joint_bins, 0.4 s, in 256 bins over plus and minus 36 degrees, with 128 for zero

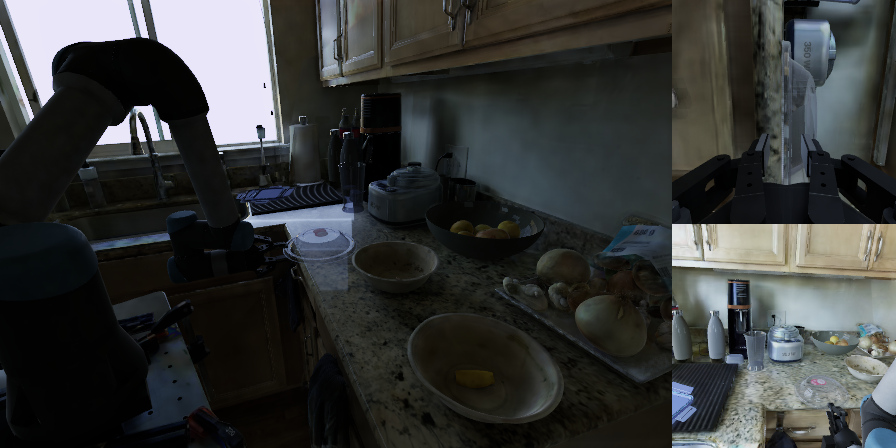R joints -136 -37 112 -75 -208 90, 457 325 3, 95 -31 0, 0 0 100, 30. Camera 98 -480 424, 53 77 -37, 81 -58 -4

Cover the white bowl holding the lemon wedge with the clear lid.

127 128 128 129 127 128 90
